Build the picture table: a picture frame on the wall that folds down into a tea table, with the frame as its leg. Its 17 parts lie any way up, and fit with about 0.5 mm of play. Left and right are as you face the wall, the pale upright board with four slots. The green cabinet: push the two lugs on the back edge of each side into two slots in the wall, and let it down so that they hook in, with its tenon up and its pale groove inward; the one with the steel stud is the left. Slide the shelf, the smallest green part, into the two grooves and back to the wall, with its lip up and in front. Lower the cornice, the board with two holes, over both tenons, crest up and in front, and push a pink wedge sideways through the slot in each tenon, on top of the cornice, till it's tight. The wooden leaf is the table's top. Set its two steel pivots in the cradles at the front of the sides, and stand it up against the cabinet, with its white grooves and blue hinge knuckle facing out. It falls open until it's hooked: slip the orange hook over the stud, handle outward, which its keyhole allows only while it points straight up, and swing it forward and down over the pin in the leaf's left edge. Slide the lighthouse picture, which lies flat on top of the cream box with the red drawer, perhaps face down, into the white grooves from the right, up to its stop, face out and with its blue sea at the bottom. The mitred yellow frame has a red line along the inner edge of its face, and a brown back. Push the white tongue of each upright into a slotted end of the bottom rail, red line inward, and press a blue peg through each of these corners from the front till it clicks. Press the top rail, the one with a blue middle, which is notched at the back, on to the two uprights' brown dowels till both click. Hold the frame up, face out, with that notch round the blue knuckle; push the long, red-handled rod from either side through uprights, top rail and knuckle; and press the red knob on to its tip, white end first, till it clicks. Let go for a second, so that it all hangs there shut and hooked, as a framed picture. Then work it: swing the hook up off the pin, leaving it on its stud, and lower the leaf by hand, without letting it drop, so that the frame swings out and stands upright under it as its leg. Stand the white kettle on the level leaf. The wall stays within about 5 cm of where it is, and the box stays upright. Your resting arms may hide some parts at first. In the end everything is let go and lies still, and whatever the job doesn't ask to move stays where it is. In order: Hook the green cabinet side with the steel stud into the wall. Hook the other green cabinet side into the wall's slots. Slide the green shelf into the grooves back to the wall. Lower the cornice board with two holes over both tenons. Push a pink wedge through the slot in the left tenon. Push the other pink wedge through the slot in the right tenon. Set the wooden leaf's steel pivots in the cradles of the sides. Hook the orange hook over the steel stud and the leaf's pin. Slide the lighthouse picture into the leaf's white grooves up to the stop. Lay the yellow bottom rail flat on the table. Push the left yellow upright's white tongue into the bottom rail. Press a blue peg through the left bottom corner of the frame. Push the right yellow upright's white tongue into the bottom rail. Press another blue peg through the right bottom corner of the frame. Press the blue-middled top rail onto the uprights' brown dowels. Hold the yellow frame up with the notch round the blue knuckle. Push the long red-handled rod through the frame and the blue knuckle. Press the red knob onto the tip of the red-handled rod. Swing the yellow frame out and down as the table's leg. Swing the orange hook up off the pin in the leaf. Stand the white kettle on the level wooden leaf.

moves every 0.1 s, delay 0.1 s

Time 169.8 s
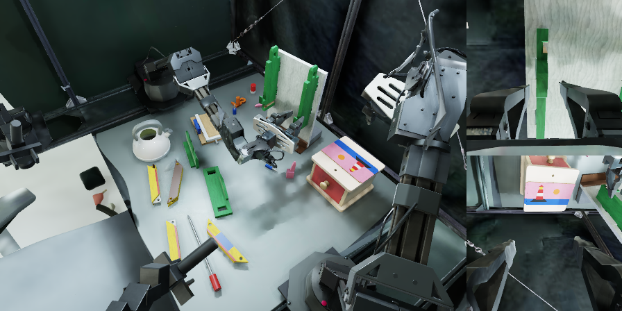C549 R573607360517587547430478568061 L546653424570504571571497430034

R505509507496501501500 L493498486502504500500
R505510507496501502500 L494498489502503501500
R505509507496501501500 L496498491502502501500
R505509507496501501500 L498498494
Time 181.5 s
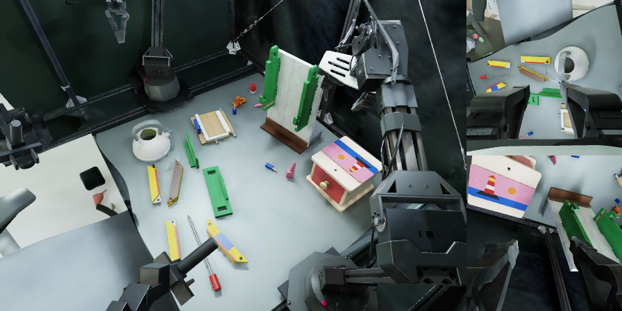C549 R558613390504591541411485543052 L421606445492587451526454415034

R473517535496490498500 L493506492502504499500
R481514527497493499500 L493506492502505499500
R480514525497493499500 L492506492502505499500
R477516527497492498500 L492506492502504500500
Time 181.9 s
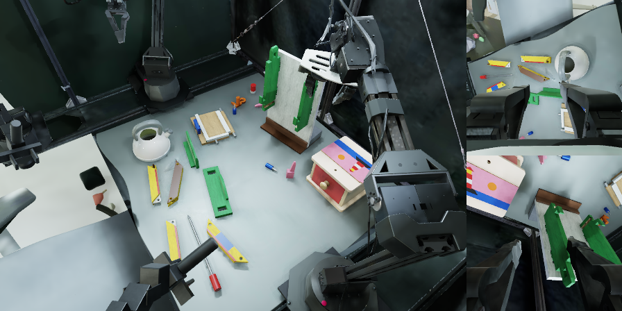C549 R550616398501592539407486535048 L421606445493587451526454415034

R470519530497490498500 L492506492502504500500
R477516523497493498500 L492505492502505499500
R477516521498494498493 L492506492502505499500
R475518523498493498493 L493506492502505499500
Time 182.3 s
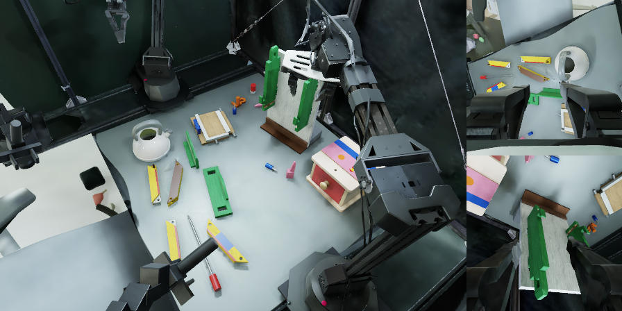C549 R540620404499593537404488526045 L421606445493587451526454415034

R468520525498491498500 L492505493502504499500
R477516519498494498500 L493506492502504499500
R476517517498494498500 L492506492502505499500
R473519518498493498500 L491506493502505500500
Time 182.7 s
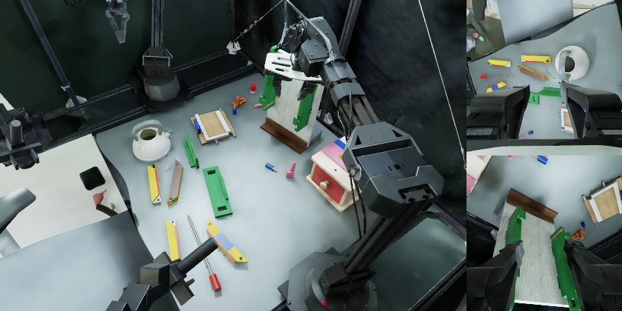C549 R531625409497593535402490518042 L421606445493587451526454415034

R465522520498491498500 L492506492502505500500
R474517515498494498500 L492506492502505499500
R474518513498494498494 L493506492502504499500
R472519514499493498494 L493506492502504499500
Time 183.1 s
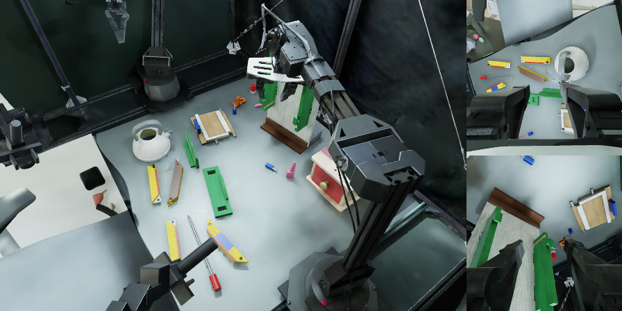C549 R521630413495594533401492509039 L421606445493587451525454415034

R466524515498492498500 L492506492502505500500
R474518511499494498500 L492507492503504499500
R474519510499494498500 L493506492502504499500
R471520510499493498500 L493506492502504499500
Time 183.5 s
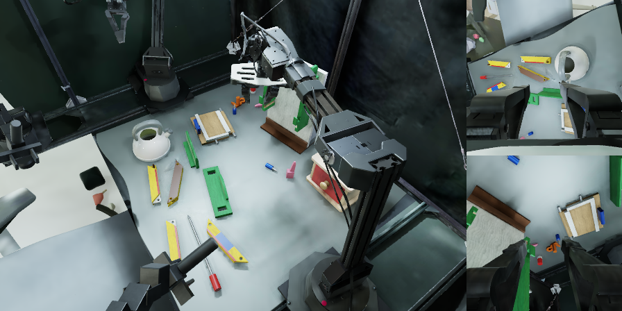C549 R511635416494595532400493501036 L421606445493587451526454415034

R465525510499492498500 L492506493502505500500
R473519508499494498500 L492506492502505499500
R474519507499494498500 L492506492502505499500
R471521507499494498500 L493506492502504499500
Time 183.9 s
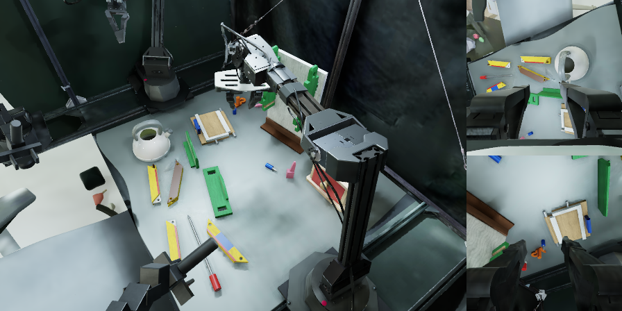C549 R501641417493595530400494494036 L421606445493587451525454415034

R465525506499492498500 L493506492502504499500
R473518504500494498500 L492506492502505500500
R474520503500494498500 L491506492502505500500
R472523503500494498500 L492506492502504499500
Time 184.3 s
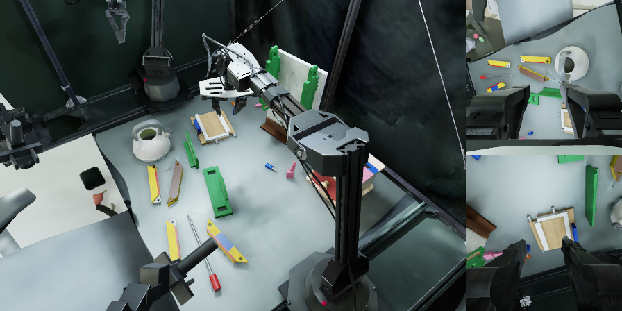C549 R491647417492595529401496486036 L421606445492587451525454415034

R467528503499493498500 L493506492502504499500
R475521502499494498500 L493506492502504499500
R474521501500494498500 L492506492502505499500
R473523500500494498500 L492506492502505499500
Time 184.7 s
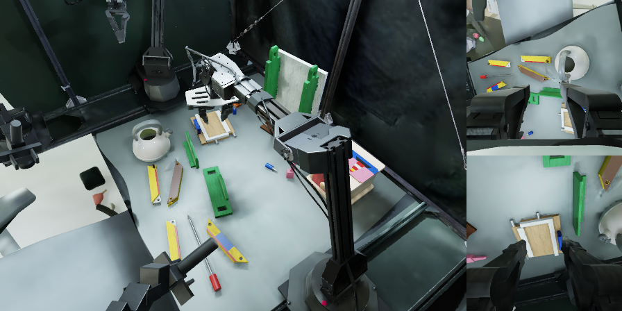C549 R481654416491596527402497479036 L421606445493587451525454415034

R467528498499493498500 L492506492502505499500
R475521499499495499500 L492506492502505500500
R477523500500495499500 L492506492502505499500
R477527500500495499500 L493505494502503500500
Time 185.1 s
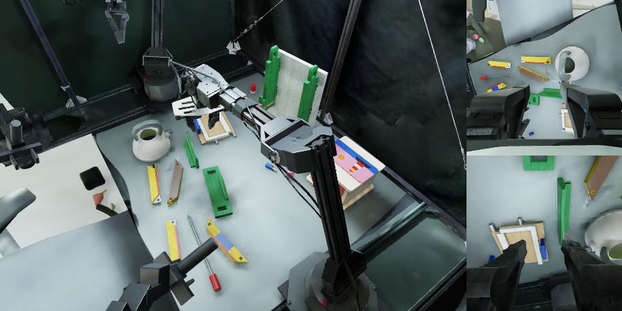C549 R472661415491596525404498472036 L421606445492587451525454415034

R474531499500494498500 L494505495502503500500
R479524499500495498500 L494505494502503500500
R486524502500497499500 L495505494502503499500
R494522507 L495505494502503499500
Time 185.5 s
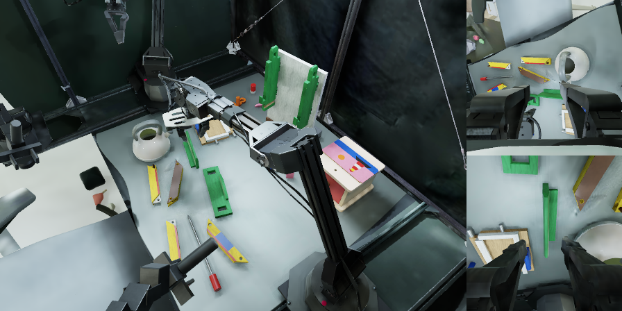C549 R465669413491597524406499467036 L421606444492587451524454415034

R498524508 L495504494502503500500
R499521507 L494504495502503500500
R501519507 L495504495501503500500
R502518505 L495504495501503499500
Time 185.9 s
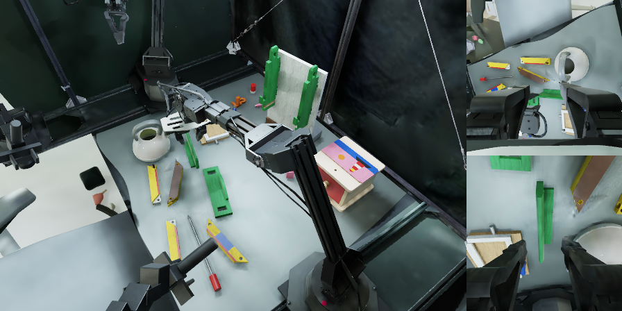C549 R463674415490596525406499466036 L420606444492587451524454414034

R502517504 L495504495502502499500
R503516504 L495503495502503499500
R503517504 L495504495502503500500
R503517504 L495503495501503500500
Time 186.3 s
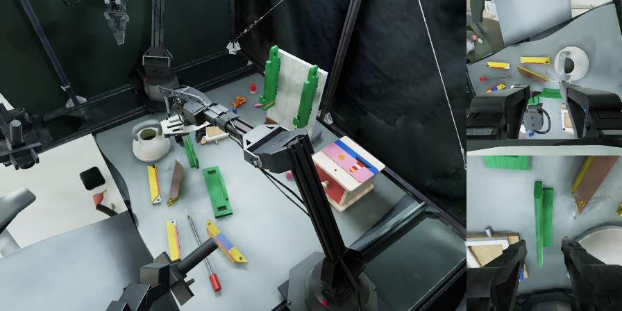C549 R462677416489596525406499466036 L420607444492587452524455414034

R504515503 L495503495
R504512503 L495502495
R505509502 L495503495
R505508502 L496502495
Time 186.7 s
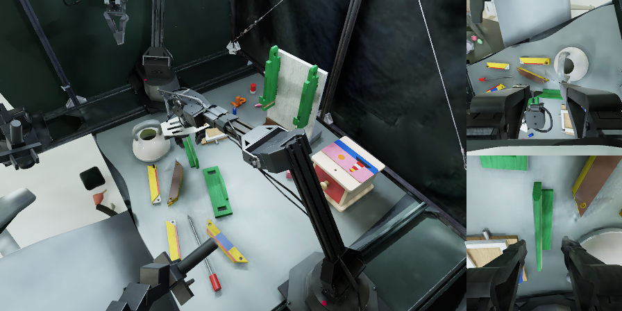C549 R462678416490596525406499466036 L420607444492587452524455414034

R505508502 L496502495
R504509502 L496502495
R505508503 L495502495
R504506502 L495502495
R503505502 L496503496
R503505502 L496502496
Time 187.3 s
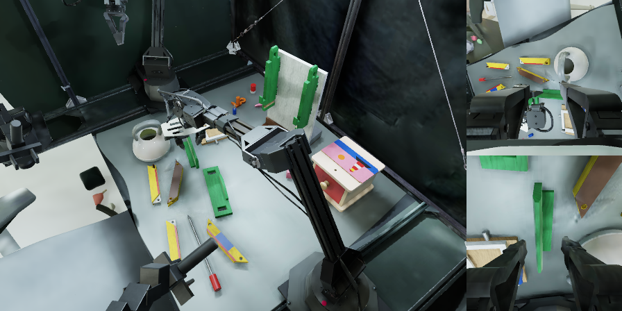C549 R462679416490596525406499466036 L420607444492587452524455414034

R504505502 L496502496
R503505502 L496502497
R504504502 L496503496
R504506501 L496502497
R503505502 L496502496
R503505502 L496502497
R504505501 L496503496
R503505502 L496502496
R503504502 L496503496
R503505502 L496503497
R503505502 L496502497
R504504502 L496502496
R504504503 L496502497
R503505502 L496502497
R503504501 L496502496
R503505502 L496502497
R503512503 L496502497
R503518505 L496502497
R503521505 L496503496
R504520505 L496503497
R505517505 L496502496
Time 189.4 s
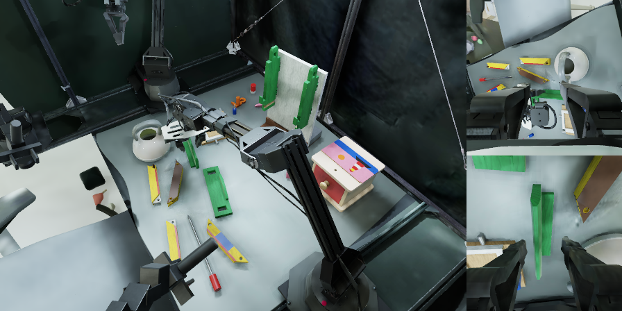C549 R462684417490596525406499465036 L420607444492587452524455414034

R505515505 L496502496
R504512504 L496503497
R504513504 L496503496
R504513504 L496502497
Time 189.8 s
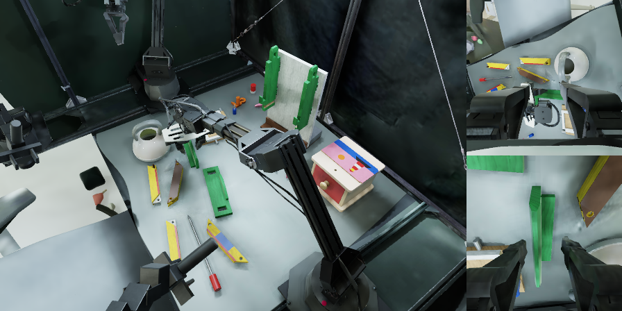C549 R462687417490596525406499465036 L420607444492587452524455414034

R504512505 L497502497
R505510504 L496503497
R504506504 L496502497
R505505503 L496502497
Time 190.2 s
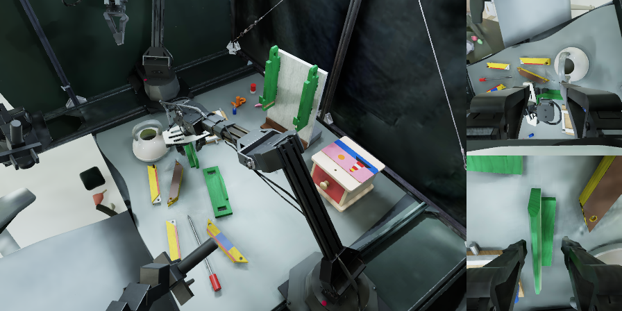C549 R461689418490596525406499465036 L420607444492587452524455414034

R505505503 L496502497
R504505503 L496502496
R504505503 L496502496
R504504503 L496502497
R504504503 L496502497
R504504503 L496502497
R504504503 L496502497
R505505503 L496502497
R504504503 L496502497
R504504503 L496502497
R505504503 L496503497
R504504502 L496502496
R505506504 L496502497
R508508506 L496503497
R508508505 L496502497
R507506505 L496502497
R506506503 L496502496
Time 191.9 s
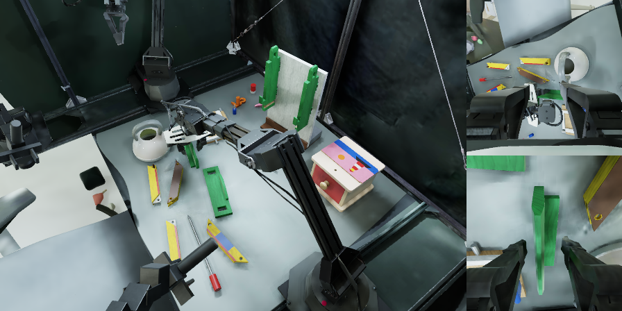C549 R462689419490596525406499466036 L420607444492587452524455414034

R504506502 L496502497
R504505502 L496502497
R502504500 L496502497
R500501498 L497502496
L496502497
R501502500 L496502497
L496502496
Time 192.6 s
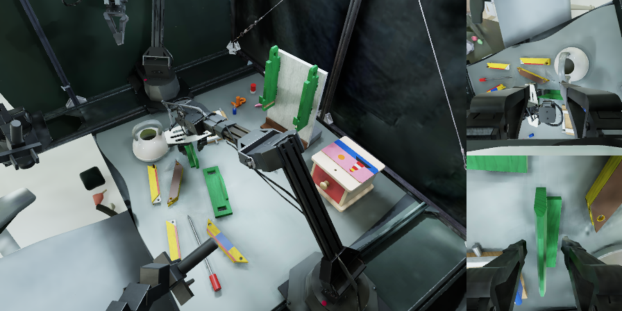C549 R463690419491596525406499466036 L420607444492587452524455414034

L496503496
L496502497
L496502497
L496502497
L496502497
L496503497
L496502497
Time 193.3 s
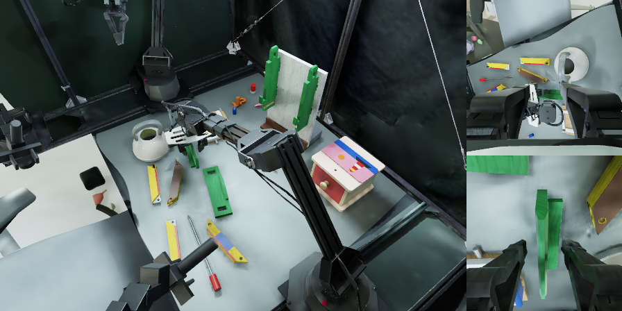C549 R463690419491597525406500467036 L420607444492587452524455414034

L496502497
L496502496
L496502496
L496502497
L496502497
L496502497
L497502496
L496503496
L496502497
L497502496
L496502497
L496502497
R501500500500499500464 L496502497
R500500499500499500464 L497502496
R501500500500500500479 L496502497
